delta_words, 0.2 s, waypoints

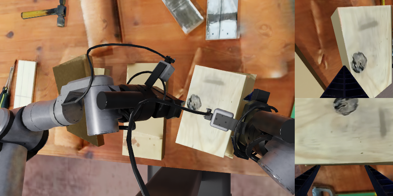R 42 695 -52, -34 94 10, 29 0 96, 103. L -110 697 -7, 50 86 5, 80 -44 -42, 0. Camera 804, -30 95 1, 95 30 0

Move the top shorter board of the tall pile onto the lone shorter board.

R right 1 up 2 away 3 tipaway 1 tipleft 2 close 1 L right 27 up 6 near 11 cw 2 tipright 2
